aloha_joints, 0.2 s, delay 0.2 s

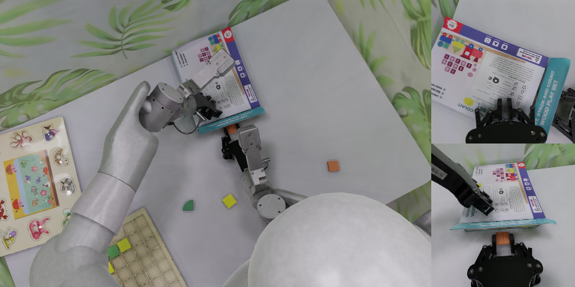R joints -15 12 -42 -98 20 6 -50, 388 -87 22, 89 -10 -44, -11 -99 1, 23. L joints -55 14 75 -70 -30 46 -30, 476 -65 51, 17 -49 -85, -95 -32 -1, 9. Camera 120 92 1124, 23 -11 -97, -44 -90 0
[-0.955, 0.251, 1.311, -1.214, -0.532, 0.794, -0.528, 0.12, -0.256, 0.213, -0.727, -1.714, 0.341, 0.107, -0.866, 0.33]

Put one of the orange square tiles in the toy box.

[-0.948, 0.251, 1.321, -1.206, -0.530, 0.803, -0.529, 0.14, -0.234, 0.205, -0.719, -1.697, 0.350, 0.111, -0.856, 0.18]
